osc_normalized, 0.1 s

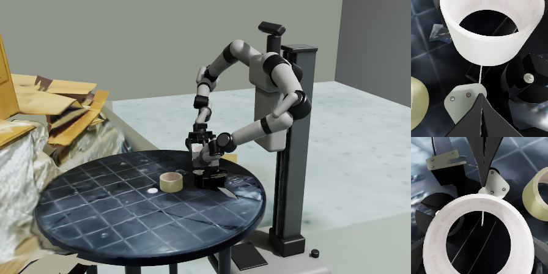R 328 40 109, 15 67 -72, 98 -21 0, 83. L 352 122 86, -14 -70 -70, -98 18 1, 0. Camera 919 1697 827, -32 -88 -34, -94 34 0

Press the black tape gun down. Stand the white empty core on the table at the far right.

[0.135, -0.073, -0.013, 0.003, 0.006, -0.097, -0.47, -0.057, 0.125, 0.050, 0.007, 0.000, 0.056, 1.00]
